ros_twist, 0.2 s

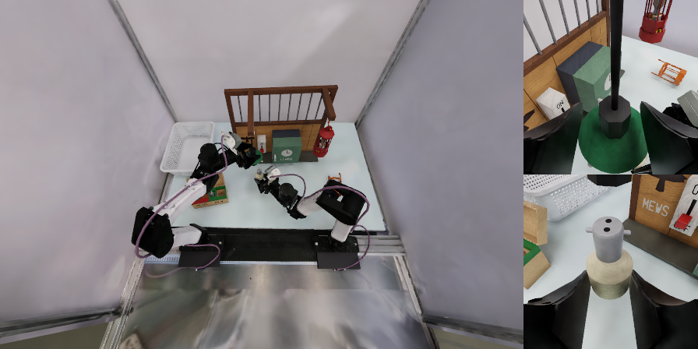R 283 40 140, 76 66 -1, 66 -76 0, 39. L 321 62 300, 53 -85 1, -85 -53 0, 64. Camera -180 7 961, 50 2 -86, 1 -100 -2

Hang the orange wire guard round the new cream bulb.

right_twist: {linear: {x: 0.000, y: 0.000, z: 0.000}, angular: {x: 0.00, y: 0.00, z: 0.00}}
right_gripper: {position: 0.000}
left_twist: {linear: {x: 0.002, y: 0.000, z: 0.008}, angular: {x: -0.01, y: -0.03, z: 0.00}}
left_gripper: {position: 0.025}
